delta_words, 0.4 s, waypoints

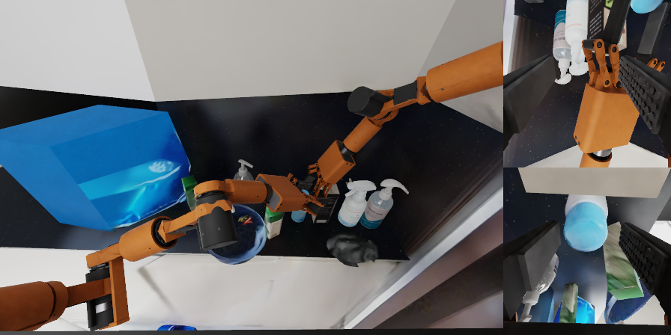R 164 573 462, -40 92 0, 1 0 -100, 53. L 170 479 390, 73 54 42, -52 3 86, 55. Base. Camera 701, 0 70 71, 100 -1 0

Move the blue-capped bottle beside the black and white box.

R right 11 up 22 away 1 tipaway 0 open 2 L right 0 open 2 B500500500
